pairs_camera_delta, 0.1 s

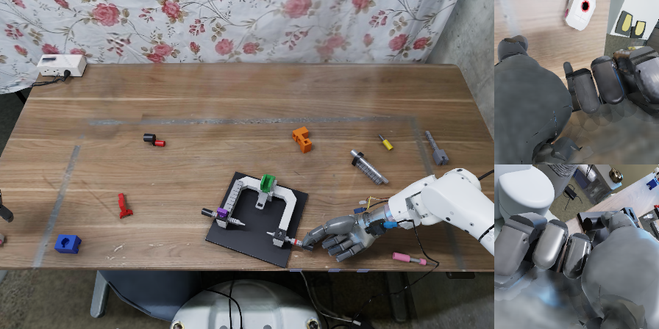R 134 186 838, -90 40 -16, -11 -57 -81, 13, tips -47 -143 236, -47 -164 236, -18 -133 140, 0 -134 138, 15 -145 126. L -561 108 815, -5 80 59, -73 -43 53, 60, tips -69 129 222, -71 201 222, -27 150 121, -12 153 121, 8 162 108. Camera 866, 0 -55 -84

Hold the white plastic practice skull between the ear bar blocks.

R: position x=+0 y=+0 z=+0 rotation rx=+0.0 ry=+0.0 rz=+0.1 grip=-13 thumb thumb_x=+0 thumb_y=+0 thumb_z=+0 index index_x=+0 index_y=+0 index_z=+0 little little_x=+0 little_y=+0 little_z=+0 | L: position x=-23 y=+16 z=+7 rotation rx=-1.5 ry=-6.6 rz=+0.3 grip=+2 thumb thumb_x=+0 thumb_y=+0 thumb_z=+0 index index_x=+0 index_y=+0 index_z=+0 middle middle_x=+0 middle_y=+0 middle_z=+0 ring ring_x=+0 ring_y=+0 ring_z=+0
